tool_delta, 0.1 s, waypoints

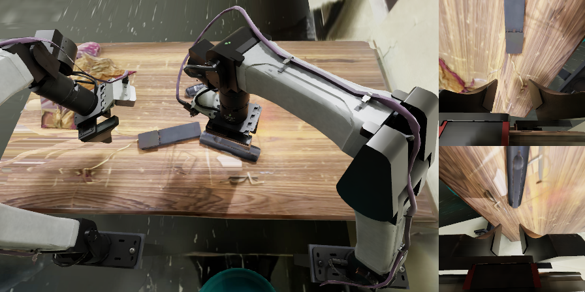R 48 499 252, 1 100 -1, 37 0 93, 43. L -311 506 297, 34 94 9, 23 0 -97, 75. Camera 628, -4 91 42, 100 4 0

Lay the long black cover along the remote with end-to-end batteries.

R496497493500500502501 L500500501500499501501
